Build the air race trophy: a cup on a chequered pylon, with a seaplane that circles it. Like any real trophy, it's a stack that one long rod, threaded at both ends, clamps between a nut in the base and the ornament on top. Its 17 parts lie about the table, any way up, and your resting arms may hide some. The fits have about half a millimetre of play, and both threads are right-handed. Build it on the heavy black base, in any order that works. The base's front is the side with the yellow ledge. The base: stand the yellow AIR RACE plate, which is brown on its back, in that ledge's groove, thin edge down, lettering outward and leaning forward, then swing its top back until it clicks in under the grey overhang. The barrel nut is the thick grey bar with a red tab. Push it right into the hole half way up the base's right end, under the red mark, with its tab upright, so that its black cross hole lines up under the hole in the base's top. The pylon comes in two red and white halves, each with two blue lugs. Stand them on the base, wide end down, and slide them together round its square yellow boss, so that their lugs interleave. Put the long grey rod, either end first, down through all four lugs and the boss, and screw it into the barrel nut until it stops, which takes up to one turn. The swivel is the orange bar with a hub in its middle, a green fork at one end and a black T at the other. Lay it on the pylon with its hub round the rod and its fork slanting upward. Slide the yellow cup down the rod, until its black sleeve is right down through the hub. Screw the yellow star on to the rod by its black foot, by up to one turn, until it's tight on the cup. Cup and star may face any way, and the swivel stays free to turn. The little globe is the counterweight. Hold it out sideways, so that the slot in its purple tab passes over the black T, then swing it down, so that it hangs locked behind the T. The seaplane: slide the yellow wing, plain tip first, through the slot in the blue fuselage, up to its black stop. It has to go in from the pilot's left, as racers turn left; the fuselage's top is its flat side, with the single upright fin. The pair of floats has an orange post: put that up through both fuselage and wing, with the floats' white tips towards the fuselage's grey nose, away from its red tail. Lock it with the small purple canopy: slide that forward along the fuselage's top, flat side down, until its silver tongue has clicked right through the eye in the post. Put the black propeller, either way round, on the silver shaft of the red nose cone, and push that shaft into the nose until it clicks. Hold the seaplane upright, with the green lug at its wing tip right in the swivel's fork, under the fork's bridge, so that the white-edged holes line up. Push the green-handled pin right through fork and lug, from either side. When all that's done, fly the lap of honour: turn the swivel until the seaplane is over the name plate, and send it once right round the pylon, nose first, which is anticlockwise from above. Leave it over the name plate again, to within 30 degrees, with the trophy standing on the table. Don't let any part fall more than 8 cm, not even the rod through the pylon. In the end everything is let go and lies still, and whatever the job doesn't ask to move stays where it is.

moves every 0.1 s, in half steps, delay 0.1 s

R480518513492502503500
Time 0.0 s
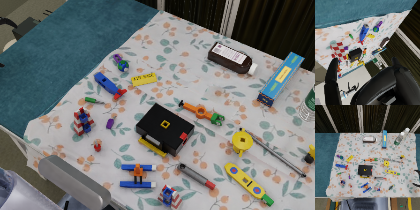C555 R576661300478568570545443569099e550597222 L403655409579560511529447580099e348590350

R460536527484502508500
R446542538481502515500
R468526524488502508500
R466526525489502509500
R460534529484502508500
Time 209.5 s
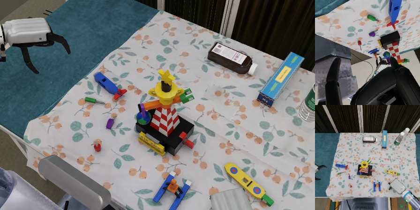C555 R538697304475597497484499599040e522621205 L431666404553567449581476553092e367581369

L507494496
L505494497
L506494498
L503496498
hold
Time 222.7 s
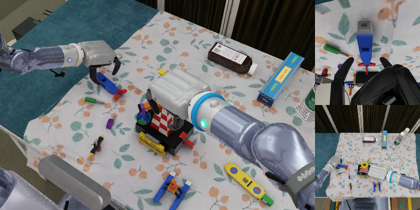C555 R508641340464592486444490582032e556574245 L463696413534586462572502569049e396594379

R542490479501514504500
R551484476501518509500
R569482473501522509500
R544488483501514504500
R544490483502514506500
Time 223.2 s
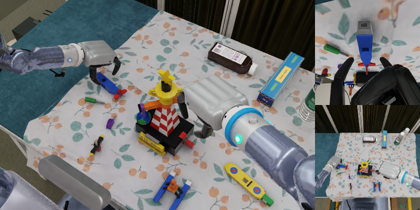C555 R521638335458590493456487589032e554575231 L463696413534586462572502569048e396594379

R552486477501518509500
R569484473502524511500
R542488484502514506500
R544488483502514506500
R552484477504516509500
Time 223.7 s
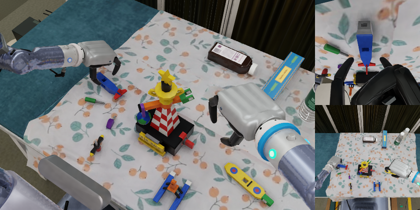C555 R532635330452588500470483594032e550576222 L463696413534586462572502569048e396594379

R570484472504522509500
R541490482503514508500
R541496482503514508500
R553500479504516509500
R569504473504520509500
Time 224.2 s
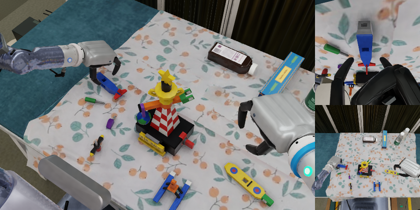C555 R546633324446584511486479597032e546580215 L463696413534586462572502569048e396594379

R550528478506516508500
R536552486504512507500
R529566486503510508500
R518542491502506506500
R516544492502506506500
